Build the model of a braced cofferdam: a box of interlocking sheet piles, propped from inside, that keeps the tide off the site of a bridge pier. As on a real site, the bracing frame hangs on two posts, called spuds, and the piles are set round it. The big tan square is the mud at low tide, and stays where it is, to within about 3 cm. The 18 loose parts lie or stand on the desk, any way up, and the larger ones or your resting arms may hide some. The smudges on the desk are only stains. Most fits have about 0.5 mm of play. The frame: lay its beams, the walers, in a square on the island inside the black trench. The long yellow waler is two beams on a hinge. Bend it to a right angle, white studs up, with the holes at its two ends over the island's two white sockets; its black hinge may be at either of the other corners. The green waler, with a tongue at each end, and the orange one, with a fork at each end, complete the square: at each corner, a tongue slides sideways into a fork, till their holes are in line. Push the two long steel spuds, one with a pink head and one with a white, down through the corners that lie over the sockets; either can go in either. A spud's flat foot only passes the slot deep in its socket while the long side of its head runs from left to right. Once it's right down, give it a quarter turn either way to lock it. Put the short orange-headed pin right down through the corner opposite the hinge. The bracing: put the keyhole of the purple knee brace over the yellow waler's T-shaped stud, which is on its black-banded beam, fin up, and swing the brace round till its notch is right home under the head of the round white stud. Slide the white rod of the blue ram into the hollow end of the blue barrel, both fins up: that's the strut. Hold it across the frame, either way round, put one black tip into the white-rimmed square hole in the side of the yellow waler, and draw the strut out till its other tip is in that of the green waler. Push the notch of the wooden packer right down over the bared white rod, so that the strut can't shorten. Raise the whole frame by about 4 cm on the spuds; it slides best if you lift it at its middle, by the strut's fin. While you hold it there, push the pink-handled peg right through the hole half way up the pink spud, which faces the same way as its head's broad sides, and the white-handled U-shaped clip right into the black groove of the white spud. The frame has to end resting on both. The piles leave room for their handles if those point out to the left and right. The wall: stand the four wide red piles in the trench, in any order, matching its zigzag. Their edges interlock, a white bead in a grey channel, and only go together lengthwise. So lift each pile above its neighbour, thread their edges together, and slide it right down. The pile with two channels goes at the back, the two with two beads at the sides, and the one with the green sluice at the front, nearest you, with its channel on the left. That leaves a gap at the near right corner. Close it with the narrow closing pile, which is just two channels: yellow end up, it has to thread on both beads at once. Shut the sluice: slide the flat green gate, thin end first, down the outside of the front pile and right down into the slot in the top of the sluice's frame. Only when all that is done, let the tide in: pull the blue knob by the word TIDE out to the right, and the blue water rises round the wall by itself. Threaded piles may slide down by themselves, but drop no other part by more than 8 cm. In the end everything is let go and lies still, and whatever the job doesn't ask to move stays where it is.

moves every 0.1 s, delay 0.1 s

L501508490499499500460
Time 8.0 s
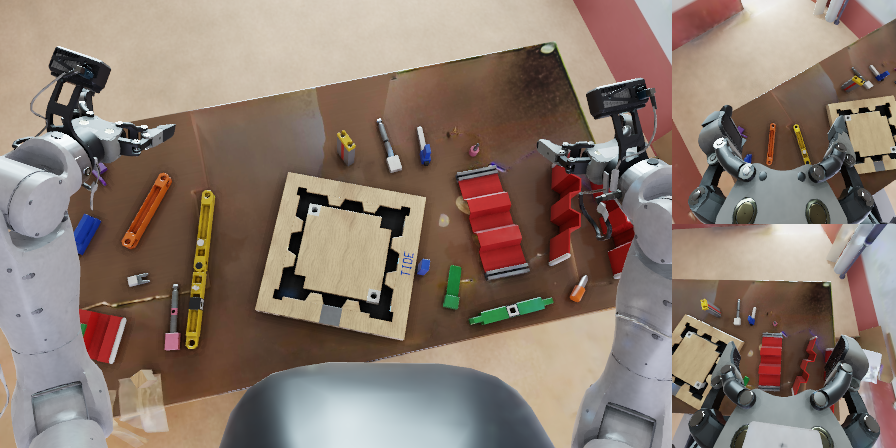C574 R594677339482560578597499523121e600686226 L423673346526559576594501467121e407682233

L501517480499498500460
L502524473498497500460e488508465
L502525471498496500460e485506461
L502525470498497502460
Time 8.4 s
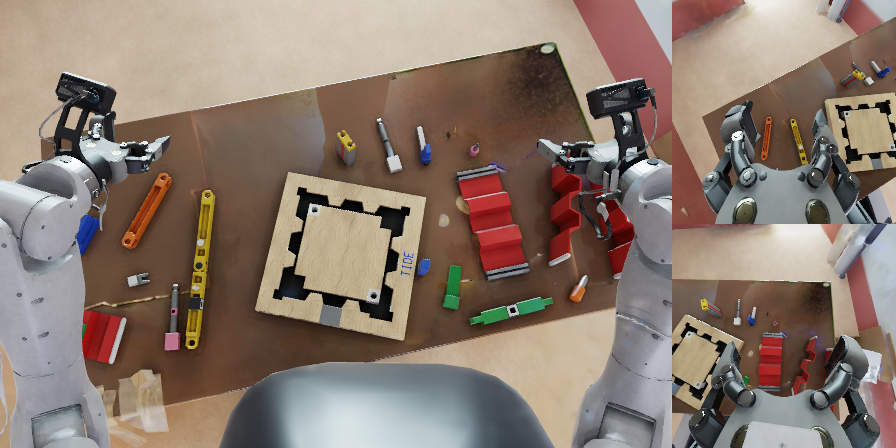C574 R594677339482560578597499523121e600686226 L424680338524560576595500470071e406684225

L502526470498497502474
L501524470499497501490
L502525470498497500500e495502461
L501516481e491497475
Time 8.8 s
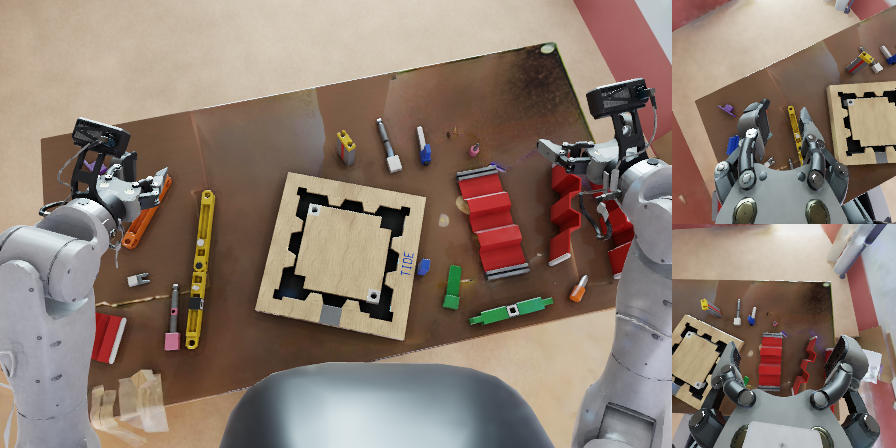C574 R594677339482560578597499523121e600686226 L425689327519562576597501474039e405687211

L501516481499499501500
L502519476499498500500
L502525470498496500500
L501515481
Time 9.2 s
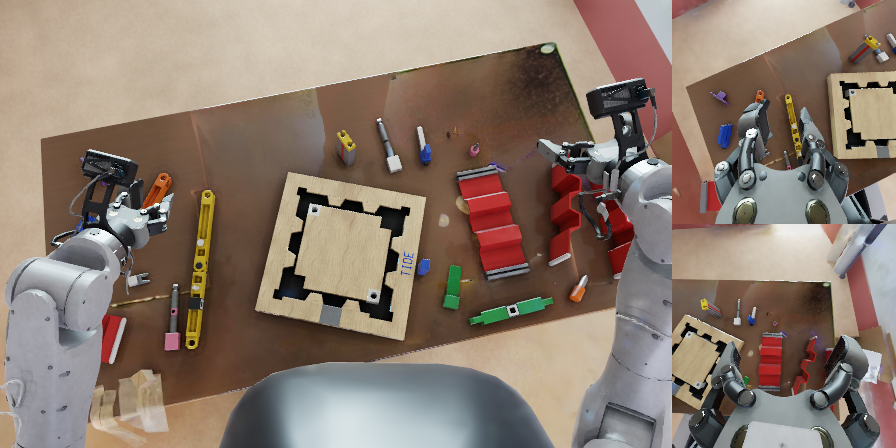C574 R594677339482560578597499523121e600686226 L426696318517563576597501477039e404687200

L502515481499498500500
L501518476499497500500
L502525469497497500500
L501516481
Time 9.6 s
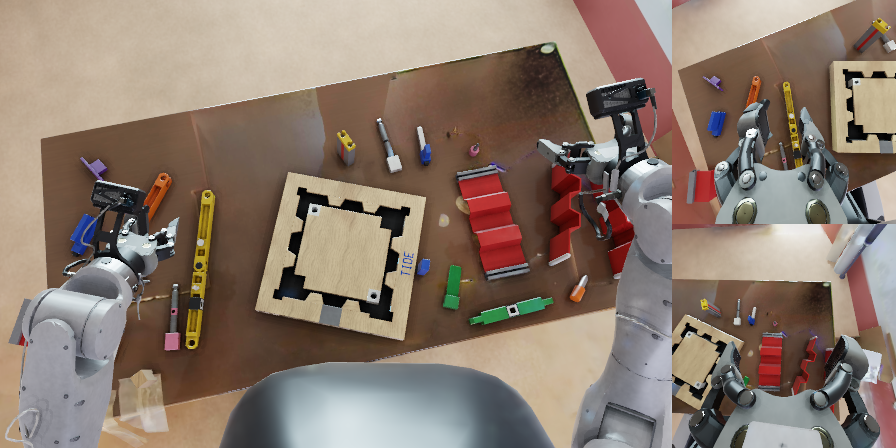C574 R594677339482560578597499523121e600686226 L427704309514564575598501481039e407687188

L500515482499498500500
L501518477500497501500
L502525469498496500500
L503516480498498500500
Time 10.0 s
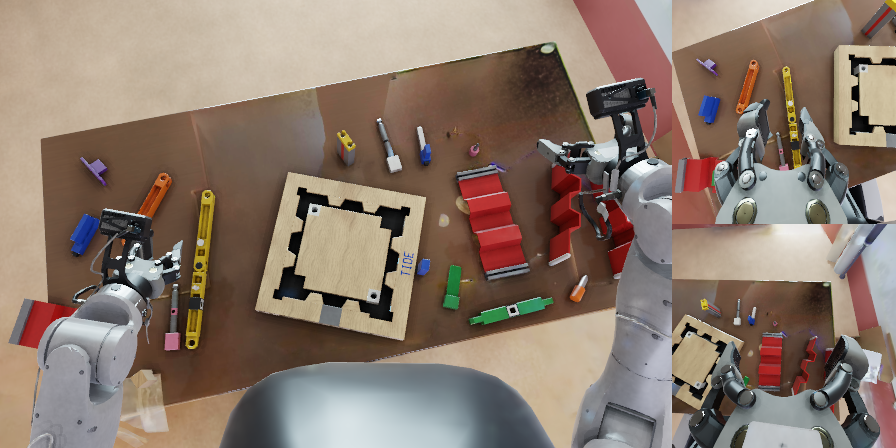C574 R594677339482560578597499523121e600686226 L427711301511565575599502484039e411686178

L502516480498498500500
L502519476499497500500
L503526469497497500500
L503516480
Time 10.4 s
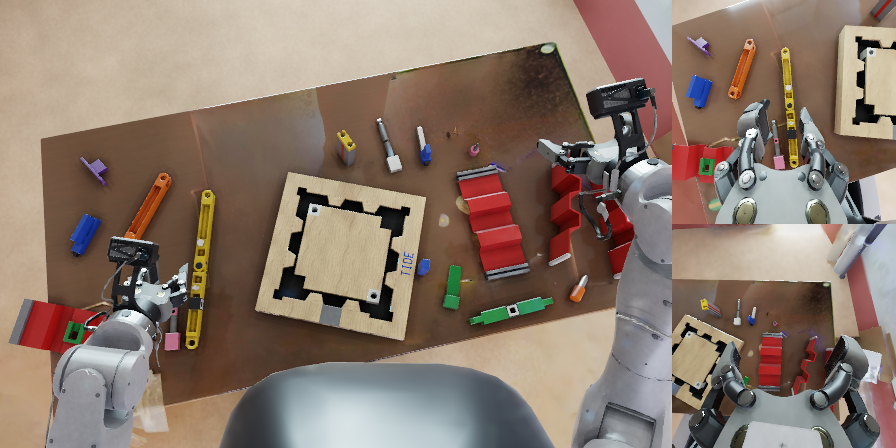C574 R594677339482560578597499523121e600686226 L428717293508566574599502488039e414683169

L502515481498498500500
L502518477499497500500
L503525469498497500500
L502517480
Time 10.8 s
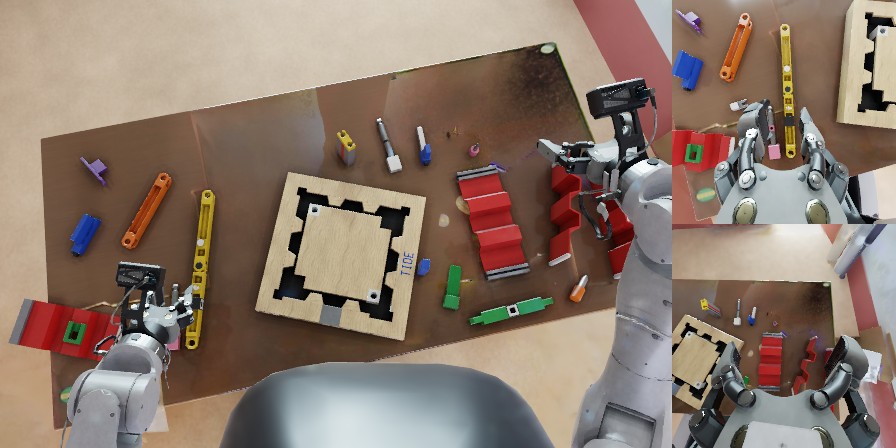C574 R594677339482560578597499523121e600686226 L428724285506568573600502491039e418678160

L502517484498498500500
L501516486499497500500
L502519484498498500500
L501516487
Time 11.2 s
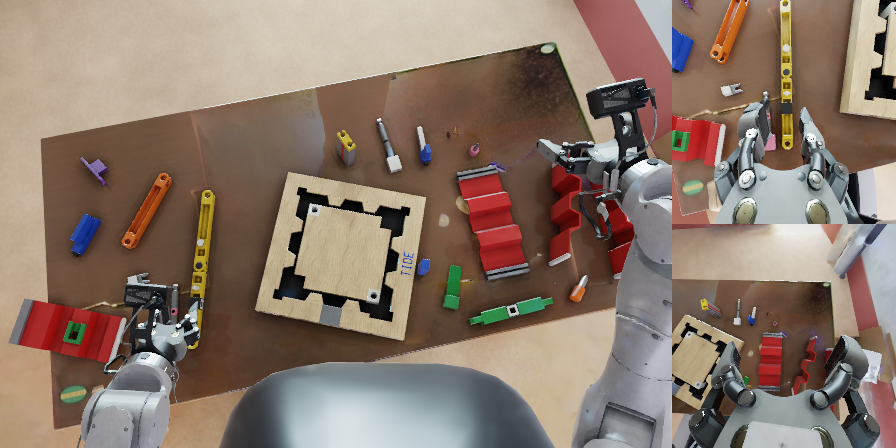C574 R594677339482560578597499523121e600686226 L429731277503569572600502494039e422674154

L501513490499499500500
L501509493
L501507499
L500506503
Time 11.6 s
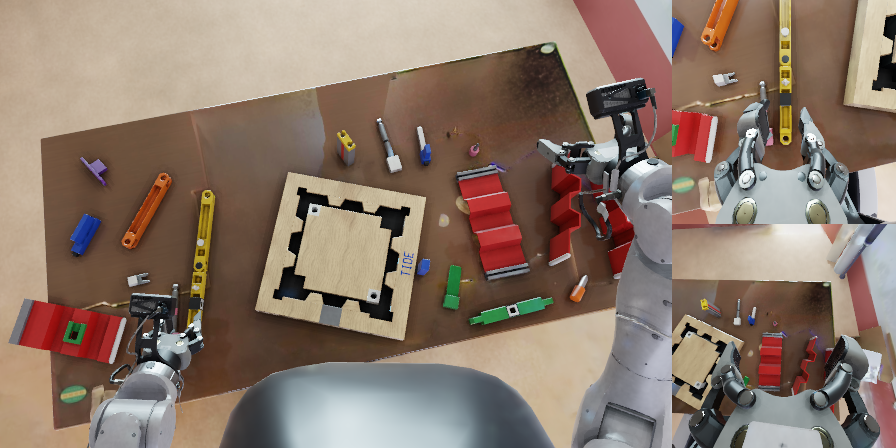C574 R594677339482560578597499523121e600686226 L430735274503570572600502495039e423673152

L500506505
L500506505
L500506505
L500505504
